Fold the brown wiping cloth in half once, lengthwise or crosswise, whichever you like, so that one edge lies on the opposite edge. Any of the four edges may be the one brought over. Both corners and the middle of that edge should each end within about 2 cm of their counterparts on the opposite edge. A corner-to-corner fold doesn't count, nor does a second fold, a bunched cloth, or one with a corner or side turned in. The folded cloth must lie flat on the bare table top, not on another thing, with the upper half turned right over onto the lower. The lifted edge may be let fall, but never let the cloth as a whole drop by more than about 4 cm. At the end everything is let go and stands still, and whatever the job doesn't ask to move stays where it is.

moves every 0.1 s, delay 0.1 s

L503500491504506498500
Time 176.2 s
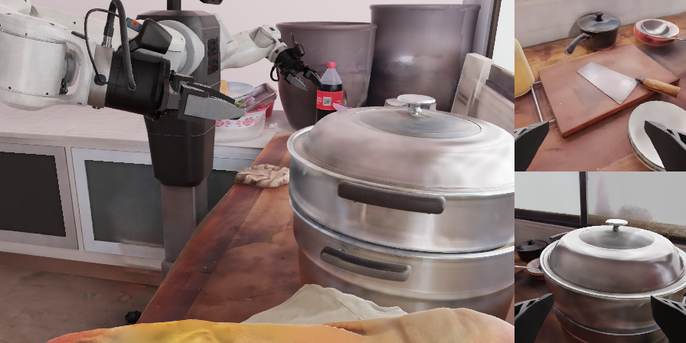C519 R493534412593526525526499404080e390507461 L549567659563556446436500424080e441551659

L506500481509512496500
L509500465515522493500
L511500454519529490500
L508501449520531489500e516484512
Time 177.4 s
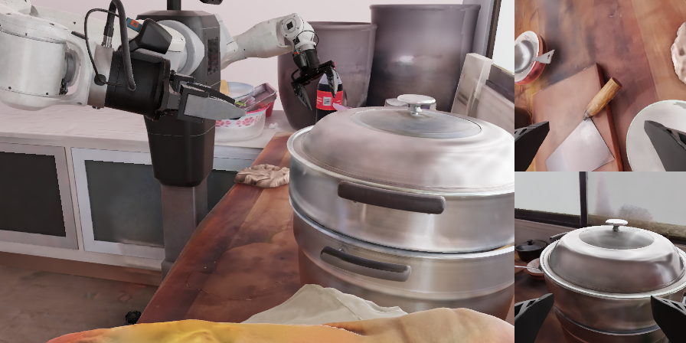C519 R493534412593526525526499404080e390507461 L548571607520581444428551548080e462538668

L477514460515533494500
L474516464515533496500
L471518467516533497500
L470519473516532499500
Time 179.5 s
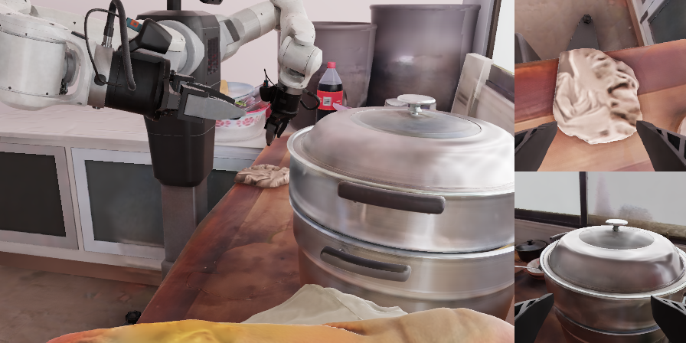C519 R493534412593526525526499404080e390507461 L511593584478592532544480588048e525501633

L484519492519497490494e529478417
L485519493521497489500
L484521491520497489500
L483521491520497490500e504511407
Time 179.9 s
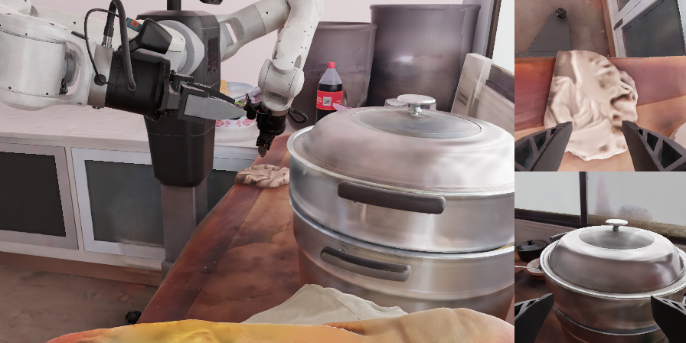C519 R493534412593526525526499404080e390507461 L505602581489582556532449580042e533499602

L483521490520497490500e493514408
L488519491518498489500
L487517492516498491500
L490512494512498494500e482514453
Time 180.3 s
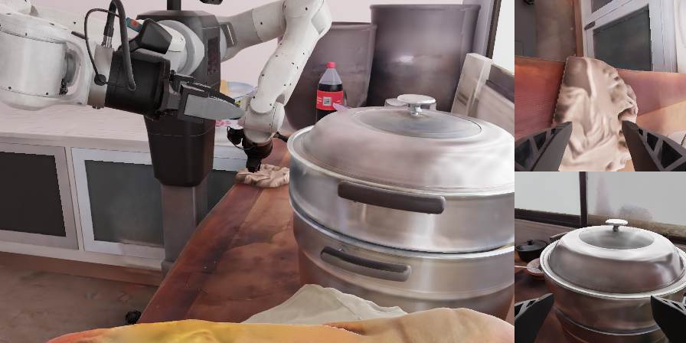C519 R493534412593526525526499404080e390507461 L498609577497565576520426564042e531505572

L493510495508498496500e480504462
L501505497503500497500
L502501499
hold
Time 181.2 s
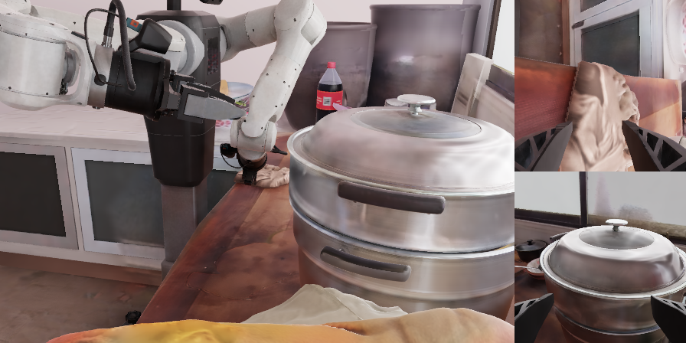C519 R493534412593526525526499404080e390507461 L497614577498561580517422560042e526509560

L499515513e495505491
L500510510
L500506506
L500503502500500500460
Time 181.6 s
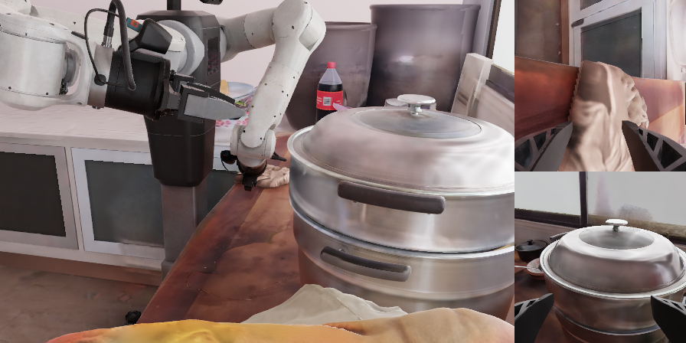C519 R493534412593526525526499404080e390507461 L497618581498560580516421559042e525511558

L500502501500500500460
L500501500500500500473
L500500500500500500490
L500500500500500500490
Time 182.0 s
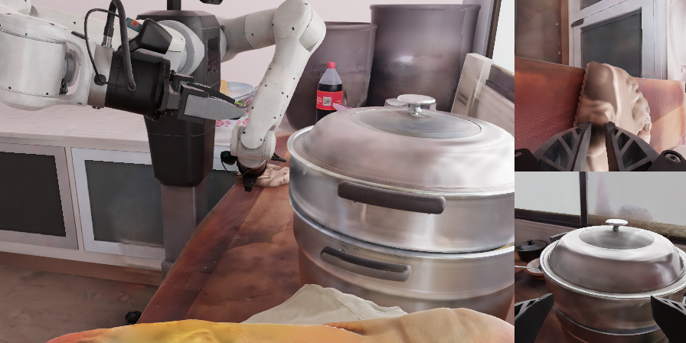C519 R493534412593526525526499404080e390507461 L497618581498560580516421559010e526510560

L500500500500500500490
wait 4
L500495502494500503490
L501489504489500505490
L504480508483500508490
L505477510479500510490
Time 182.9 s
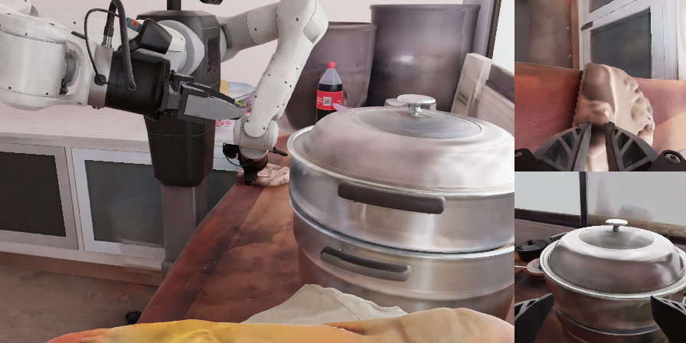C519 R493534412593526525526499404080e390507461 L497615583493571570522433571010e528502571

L507475514478499510490
L507476517478499509490
L509480523478499509490
L510484525478499509490
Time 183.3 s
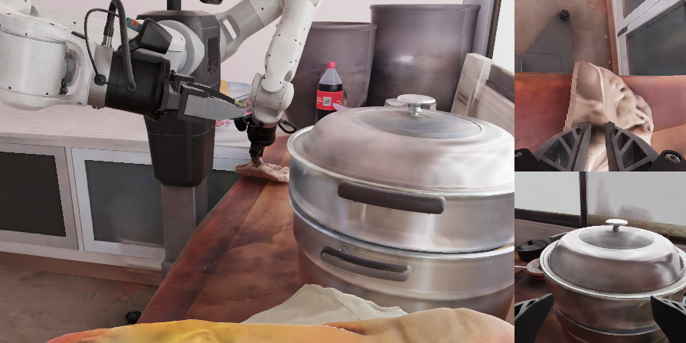C519 R493534412593526525526499404080e390507461 L500606589482588543531464588010e525487605

L511490527478498509490
L511495528478497510490e447515606
L511502530478496510490e441534598
L515509530477496510490
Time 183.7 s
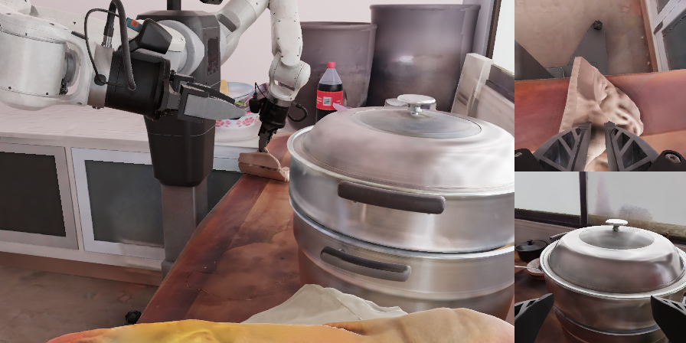C519 R493534412593526525526499404080e390507461 L505604601467594514535498594010e509489643

L514513527481497508490
L514516524485497505490
L511514518489498504490
L508511520494498504490e511484487
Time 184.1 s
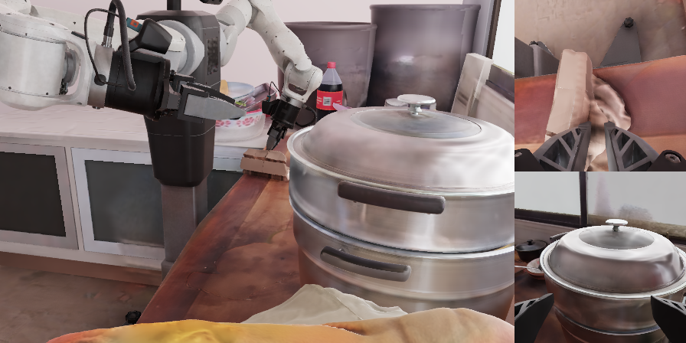C519 R493534412593526525526499404080e390507461 L510610610459591490532524592010e495499659

L503506513498499503490
L500502506
hold
hold
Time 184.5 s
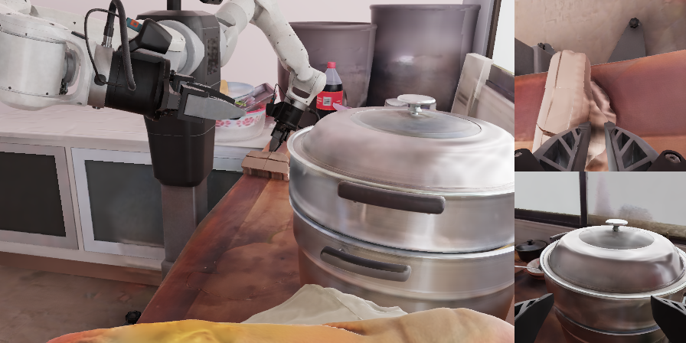C519 R493534412593526525526499404080e390507461 L511612613457589489531527591010e498496657

hold
L500500501501500500520
L500500501500500500520
L501500502500500500515
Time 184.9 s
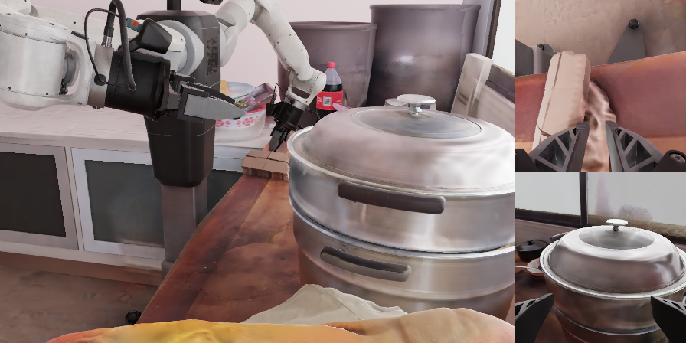C519 R493534412593526525526499404080e390507461 L511612614457589489531526591027e498495656

L502499503e509484487
L504494507e508477483
L503489513
L505479512
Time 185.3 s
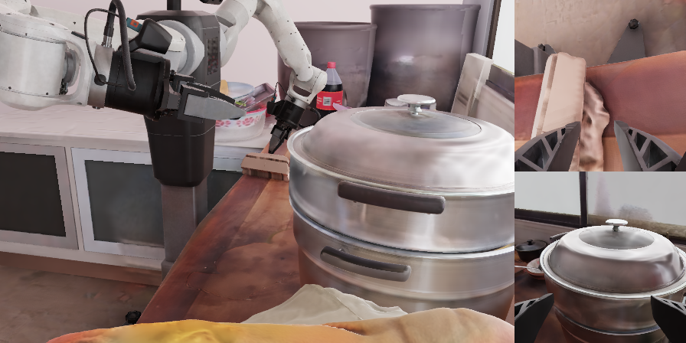C519 R493534412593526525526499404080e390507461 L511609616456589489531527591029e499488652

L507469511e488469485
L506465507500500498540e489460475
L502464503501500498540
L499471500501500499535
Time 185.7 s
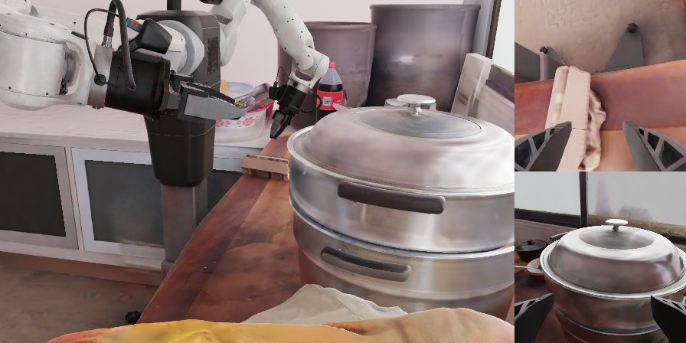C519 R493534412593526525526499404080e390507461 L513596618457589488530527591063e495478646

L500479499501500500516e494477478
L500490500501500500506e499486484
L500498501
hold
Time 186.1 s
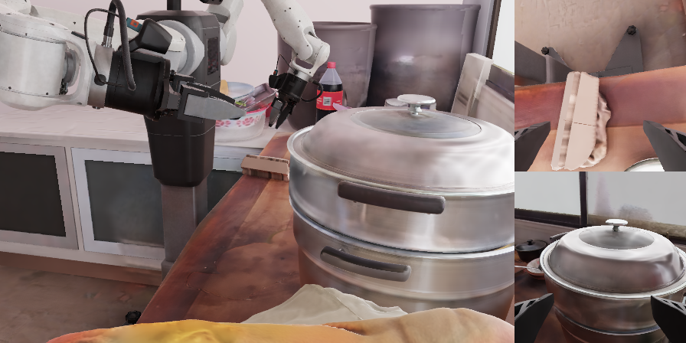C519 R493534412593526525526499404080e390507461 L513590617457590489530526592078e492471640

hold
hold
hold
hold
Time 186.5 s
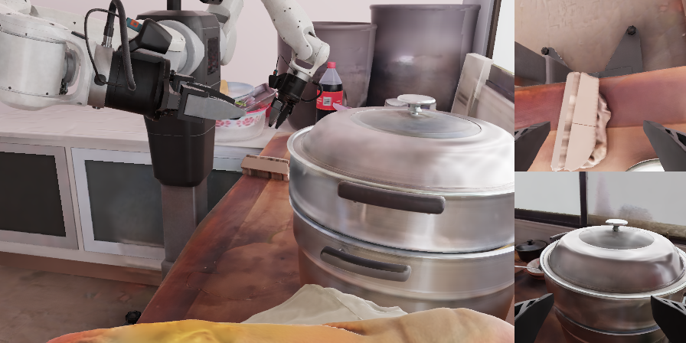C519 R493534412593526525526499404080e390507461 L513590617457590489530526592078e492471640

hold
hold
hold
hold
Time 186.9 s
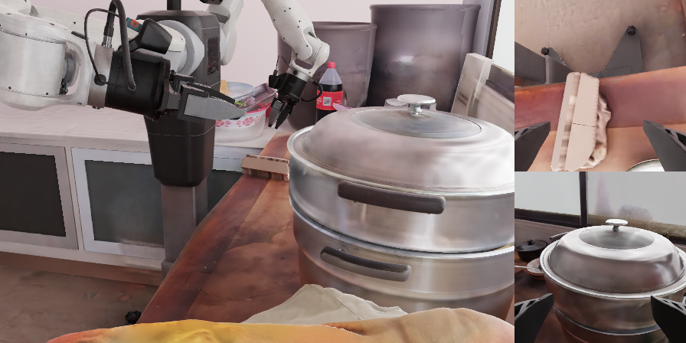C519 R493534412593526525526499404080e390507461 L513590617457590489531526592078e492471640

hold
hold
hold
hold
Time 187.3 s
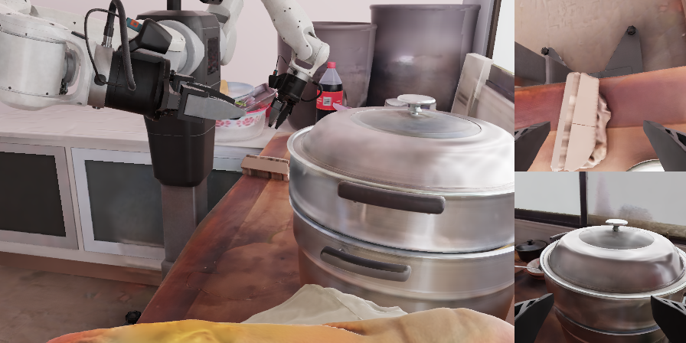C519 R493534412593526525526499404080e390507461 L513590617457590489531526592078e492471640

done
